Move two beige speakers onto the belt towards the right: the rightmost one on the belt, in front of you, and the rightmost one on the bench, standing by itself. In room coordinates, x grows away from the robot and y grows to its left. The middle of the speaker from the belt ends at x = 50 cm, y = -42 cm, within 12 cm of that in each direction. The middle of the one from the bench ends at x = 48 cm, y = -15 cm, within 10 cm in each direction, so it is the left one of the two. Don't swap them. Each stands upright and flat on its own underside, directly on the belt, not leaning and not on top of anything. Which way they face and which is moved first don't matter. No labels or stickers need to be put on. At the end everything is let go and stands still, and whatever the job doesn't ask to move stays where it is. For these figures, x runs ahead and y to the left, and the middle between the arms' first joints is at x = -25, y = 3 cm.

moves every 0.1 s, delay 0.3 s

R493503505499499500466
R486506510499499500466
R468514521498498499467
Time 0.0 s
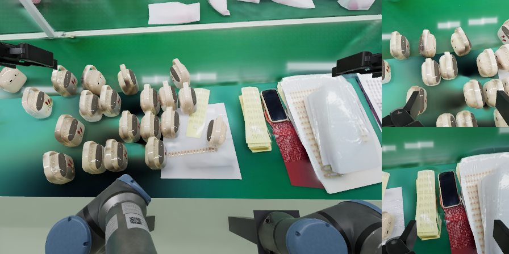C566 R592591324500589545600501498087 L412586327500587549600501497088

R457518529497497499485
R445525537495495499500
R442526539494494499500
R439527541494493498500
R439527541493493498500
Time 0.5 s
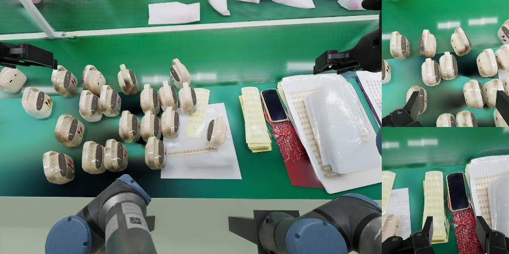C566 R581597332500591542600500501052 L412586327500587549600501497088

R439528541493492498500
R438528541492491498500
R439529540491490498500
R439529541491491498500
R440531540491491498500
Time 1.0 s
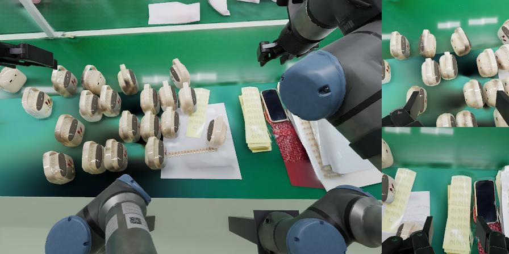C566 R554609350498595532599498512052 L412586327500587549600501497088

R440532540491491498500
R440533539491490498500
R440533539491491498500
R441535539492491497500
R442537539492492498500
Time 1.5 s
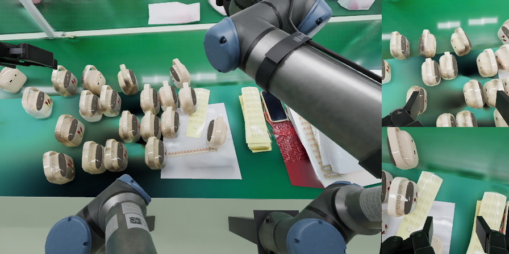C566 R527623369497598518596498527052 L412586327500587549600501497088

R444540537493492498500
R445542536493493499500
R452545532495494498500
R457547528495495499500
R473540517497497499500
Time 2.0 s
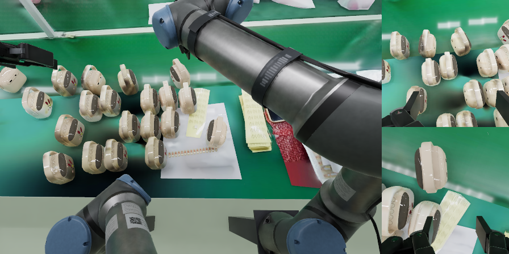C566 R501639386499600506592499539052 L412586327500587549600501497088

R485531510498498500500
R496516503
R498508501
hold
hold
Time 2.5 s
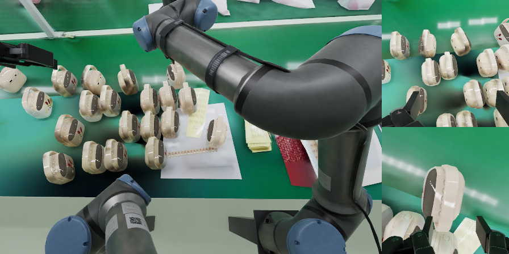C566 R487656395500600500590500544052 L412586327500587549600501497088

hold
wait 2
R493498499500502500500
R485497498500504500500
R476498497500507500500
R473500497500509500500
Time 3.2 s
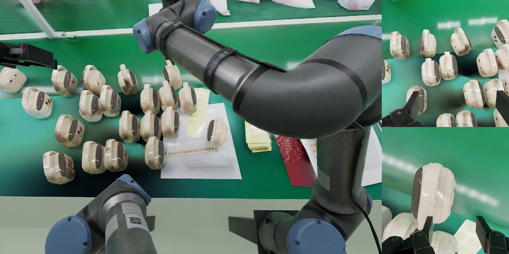C566 R487657395500600500590500544052 L412586327500587549600501497088

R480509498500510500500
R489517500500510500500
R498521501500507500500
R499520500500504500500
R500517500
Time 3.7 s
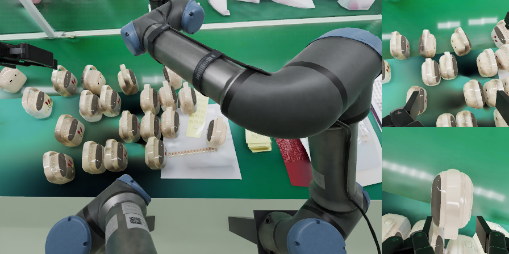C566 R478658394500600500594500533053 L412586327500587549600501497088

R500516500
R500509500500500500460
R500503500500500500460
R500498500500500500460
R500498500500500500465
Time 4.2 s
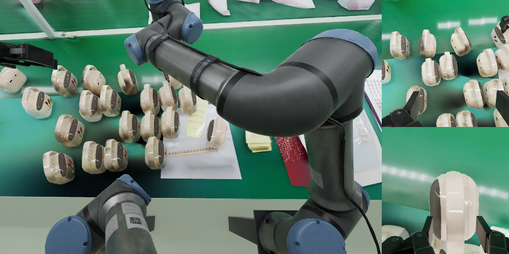C566 R477667394500600500596500529052 L412586327500587549600501497088

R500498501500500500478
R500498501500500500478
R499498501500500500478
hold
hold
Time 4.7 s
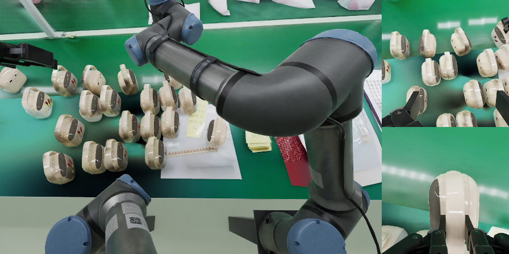C566 R478667394500600500596500529021 L412586327500587549600501497088

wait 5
R501492502
R502485504
R513477513
R525475522
R546479528
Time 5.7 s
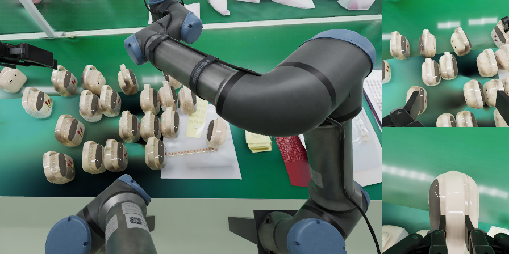C566 R477666394500600500596500529021 L412586327500587549600501497088

R558485528
R569492525
R571493522
R573496518
R573497517
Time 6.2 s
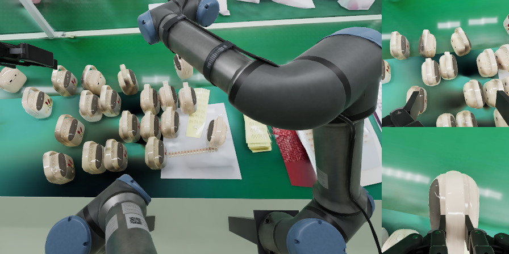C566 R494657404500600500596500529021 L412586327500587549600501497088

R573498515
R573498514
R573498512
R573498511
R573499510
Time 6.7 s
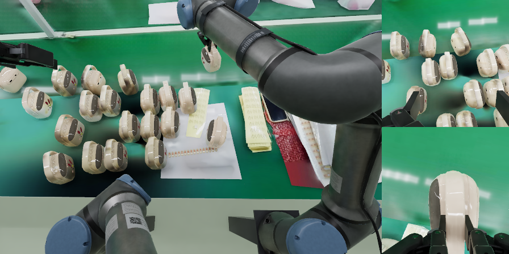C566 R526656412500600500596500529021 L412586327500587549600501497088

R574499510
R574499510
R574500510
R573501509
R574502509
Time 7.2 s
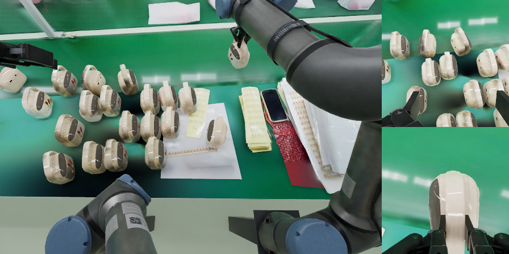C566 R558656417500600500596500529021 L412586327500587549600501497088

R574502509
R574504509
R567506508
R561507508
R543510506
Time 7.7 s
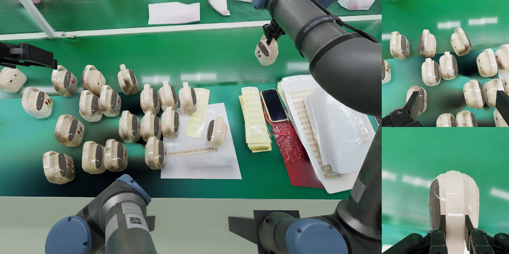C566 R591656421500600500596500529021 L412586327500587549600501497088

R529512504
R511509501
R505504501
hold
hold
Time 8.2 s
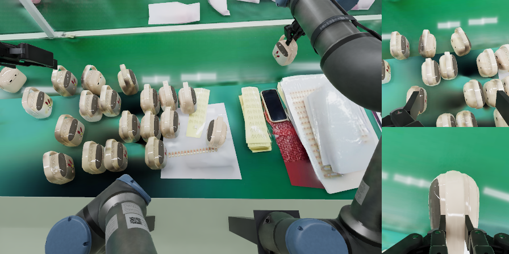C566 R612660424500600500596500529021 L412586327500587549600501497088

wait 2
R501508500
R501516500
R501520499
R501517499
R501509499
R500504499
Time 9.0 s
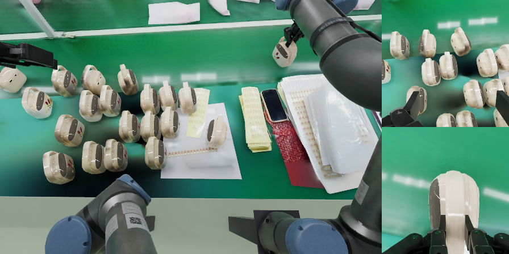C566 R612664424500600500596500529021 L412586327500587549600501497088

hold
hold
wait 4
R500499500500500500531
R500499500500500500531
R500499500500500500531
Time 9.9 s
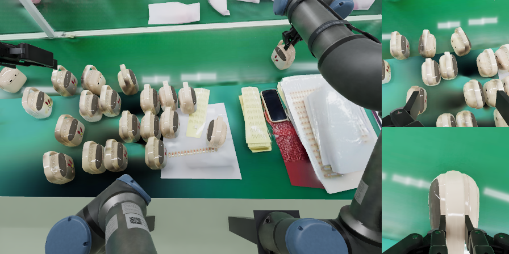C566 R613667424500600500596500529021 L412586327500587549600501497088

R500499500500500500522
R500499500500500500509
hold
hold
hold
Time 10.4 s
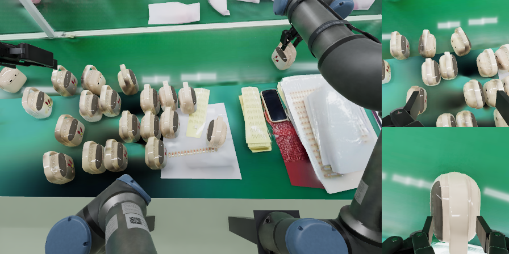C566 R613667424500600500596500529052 L412586327500587549600501497088

R500491501
R500483500
R494470493
R488463486
R474463470
R464470458
R455480447
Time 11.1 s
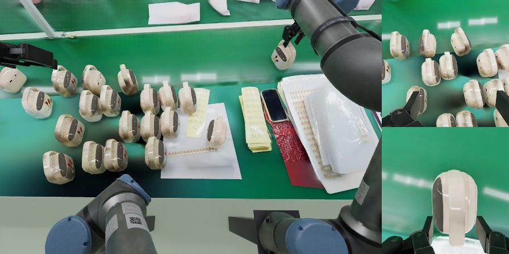C566 R612660423500600500596500529052 L412586327500587549600501497088

R453484446
R452490445500503500500
R452492445500505500500
R452496445500507500500
R452497444500507500500
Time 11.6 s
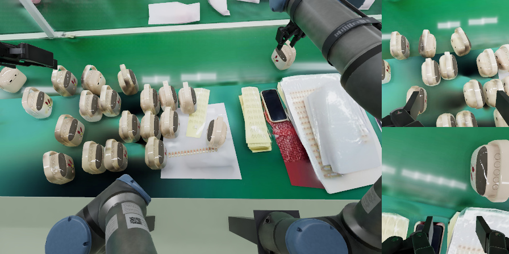C566 R594648403500600500596500528052 L412586327500587549600501497088

R452499444500509500500
R452499444500510500500
R452502444500512500500
R452502444500512500500
R453504444500512500500
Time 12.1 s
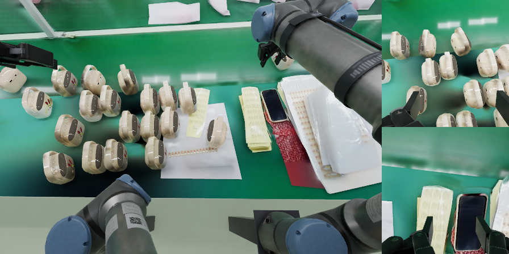C566 R573646378500600500599500517052 L412586327500587549600501497088

R452504444500512500500
R452506444500512500500
R452507445500512500500
R453510445500510500500
R453512445500510499500
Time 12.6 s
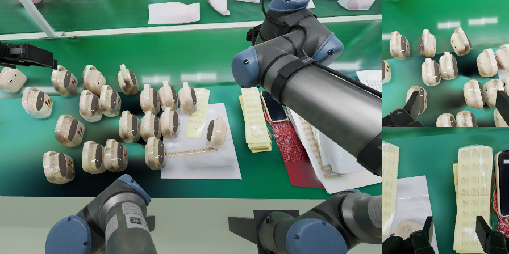C566 R551647353500600500600500498052 L412586327500587549600501497088

R458516450500508499500
R462519455500507500500
R475520470500505500500
R484519481500504500500
R495512494
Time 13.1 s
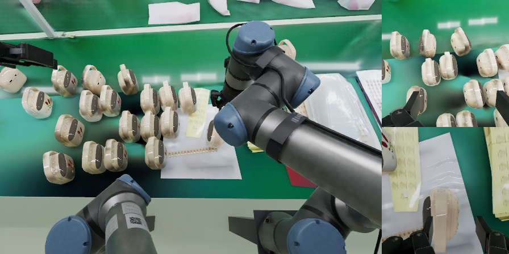C566 R530651329500600500599500483052 L412586327500587549600501497088

R499507497
hold
hold
hold
hold
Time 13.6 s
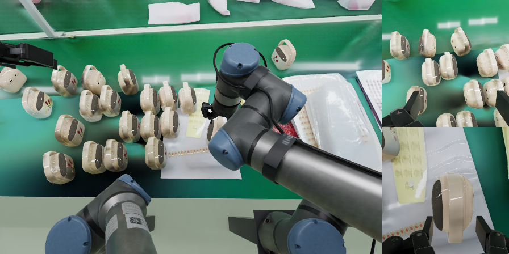C566 R525657323500600500598500478052 L412586327500587549600501497088

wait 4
R499506498
R499512496
R499518496
R499519498500499500500
R499518499
R499517499
R499509500500500500460
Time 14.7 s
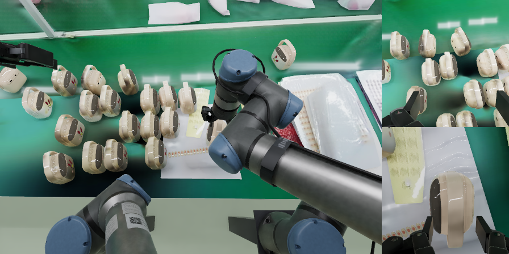C566 R525661322500600500598500479052 L412586327500587549600501497088

R499503500500500500460
R500498500500500500460
R499498500500500500466
R499498500500500500478
R499498501500500500478
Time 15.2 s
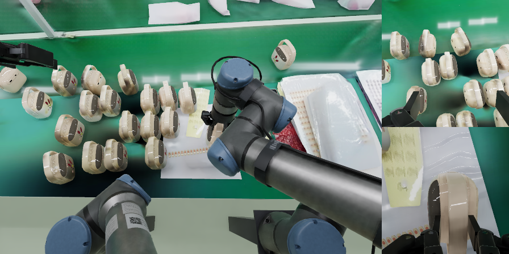C566 R525666322500600500598500479034 L412586327500587549600501497088

R499499501500500500478
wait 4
R499490500
R500481500
R501467507
R503460514
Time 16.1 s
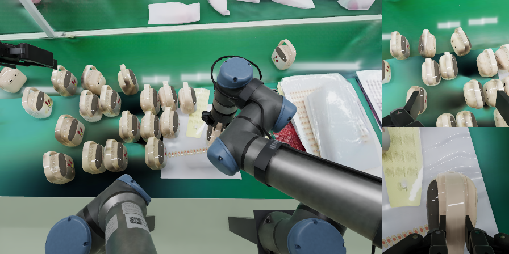C566 R525666322501600500598499479021 L412586327500587549600501497088

R508463536
R513472552
R517485569
R518491572
R519497575
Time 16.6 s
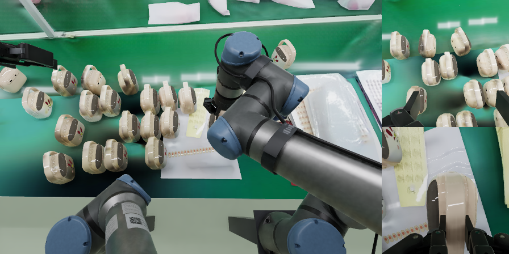C566 R526652329501600500598499479021 L412586327500587549600501497088

R519498575
R519500575
R518501575
R519502574
R519503575
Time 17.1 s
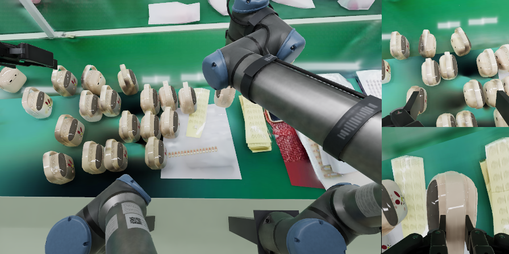C566 R534648362500600500598500479021 L412586327500587549600501497088

R519507574
R518510575
R516518565
R514524557
R509528533
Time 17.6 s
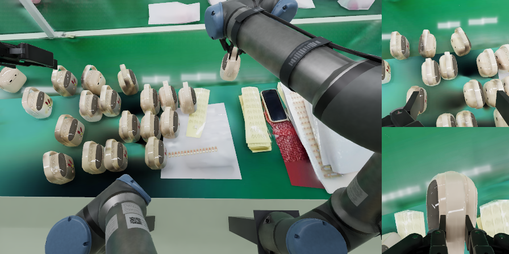C566 R543650396501600500598499479021 L412586327500587549600501497088

R505525518
R501515503
R500508501
hold
hold
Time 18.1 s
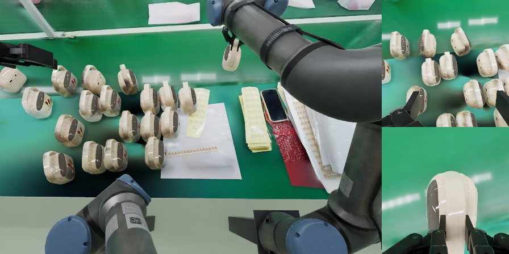C566 R548659415501600500598499479021 L412586327500587549600501497088

hold
R500509499
R500517499
R500519499
R500515500
R500508500
R500504500
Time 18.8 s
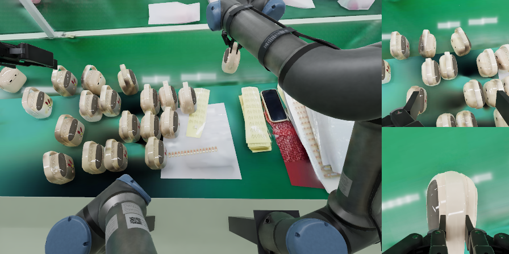C566 R548664415501600500598499479021 L412586327500587549600501497088

hold
hold
R500500500500500500531
R500500500500500500531
R500499500500500500531
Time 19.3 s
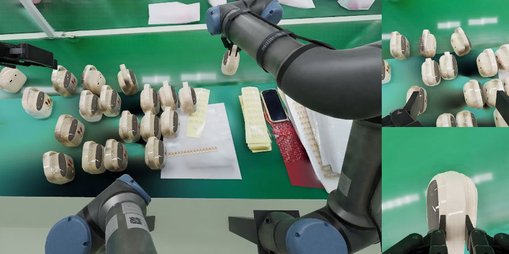C566 R548667415501600500598499479021 L412586327500587549600501497088

R500499500500500500522
R500491500500500500540
R500484500500500500534
R500467499500500501534
R500455498500500501522
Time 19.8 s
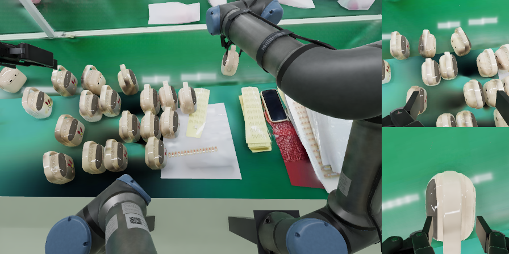C566 R548667415501600500598499479053 L412586327500587549600501497088

R500447494500500500509
R500448490
R499460488
R499471489
R499487493
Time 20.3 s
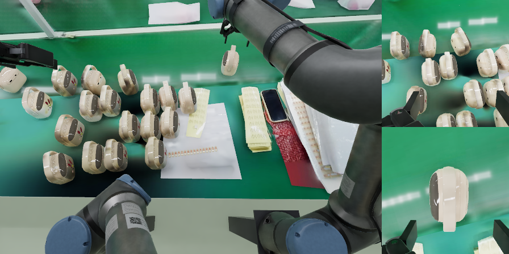C566 R548651413500600499598500479087 L412586327500587549600501497088

R500494496
hold
R499498500
R499498500
hold
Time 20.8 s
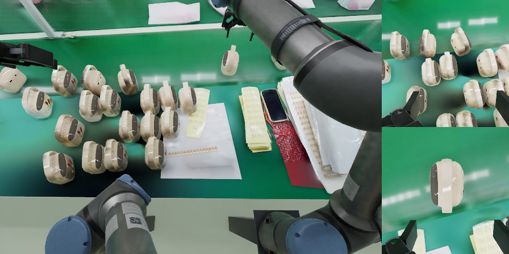C566 R548642410500600499598499479087 L412586327500587549600501497088

hold
hold
hold
hold
hold
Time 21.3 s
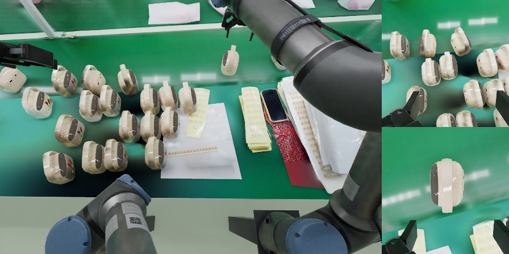C566 R547642410501600499598499479087 L412586327500587549600501497088

hold
hold
hold
hold
hold
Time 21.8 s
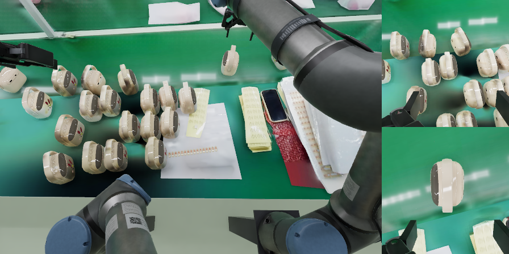C566 R547642410500600499598499479087 L412586327500587549600501497088

done
